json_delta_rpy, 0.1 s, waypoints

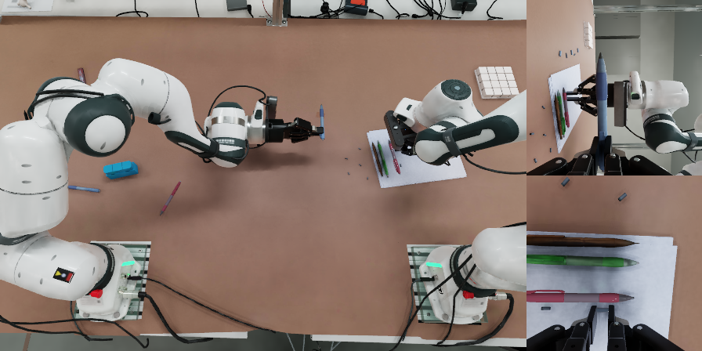R 413 -424 20, 0 0 -100, 99 17 0, 16. L 408 -123 145, -1 -100 0, 0 0 100, 10. Camera -38 56 1038, 32 0 -95, 0 -100 0

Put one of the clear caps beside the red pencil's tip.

{"right": {"rotation": {"roll": 0.1, "pitch": 0.3, "yaw": 0.1}, "grip": 0.28}, "left": {"position": {"x": -0.4, "y": 0.0, "z": -0.1}, "rotation": {"roll": -0.3, "pitch": 0.4, "yaw": -0.2}, "grip": 0.00}}
